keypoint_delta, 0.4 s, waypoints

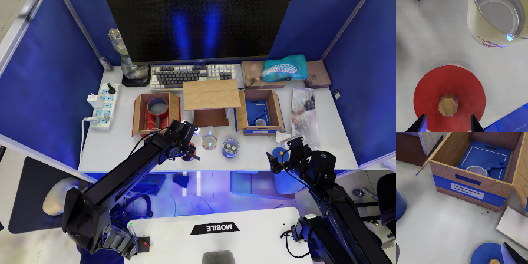R 295 712 268, -32 55 77, 92 0 39, 85. L -64 743 290, 20 92 33, 85 0 -52, 34. Camera 833, -1 90 44, 100 2 0

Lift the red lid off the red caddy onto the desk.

R416545491479481492480482512 L505518508505499501497499506
